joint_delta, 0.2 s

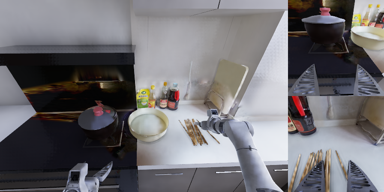R joints -38 -14 12 -94 3 -58 11, 700 -401 29, 76 -6 -64, -8 -100 0, 75. L joints 110 0 -4 -149 -2 28 -3, 378 250 66, 87 0 -50, 0 -100 0, 119. Base. Camera 48 26 641, 87 0 -50, -1 -100 0

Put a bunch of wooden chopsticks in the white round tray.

R500500499503500503500499 B500500500
